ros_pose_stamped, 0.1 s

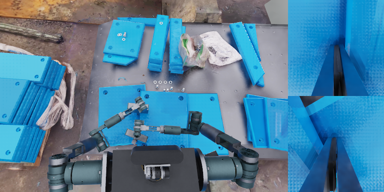R 212 90 69, 8 6 -99, 38 92 9, 0. L 398 71 57, -4 3 -100, -11 -99 -3, 0. Camera 27 42 1396, 36 -2 -93, -3 -100 1
right_pose: {position: {x: 0.2122, y: 0.0898, z: 0.0690}, orientation: {x: 0.197, y: 0.979, z: 0.039, w: 0.035}}
right_gripper: {position: 0.0000}
left_pose: {position: {x: 0.3980, y: 0.0709, z: 0.0571}, orientation: {x: -0.998, y: 0.053, z: 0.021, w: 0.015}}
left_gripper: {position: 0.0000}

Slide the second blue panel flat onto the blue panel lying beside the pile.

right_pose: {position: {x: 0.2087, y: 0.0825, z: 0.0689}, orientation: {x: 0.164, y: 0.985, z: 0.030, w: 0.040}}
left_pose: {position: {x: 0.3954, y: 0.0597, z: 0.0581}, orientation: {x: -0.998, y: 0.062, z: 0.023, w: 0.005}}
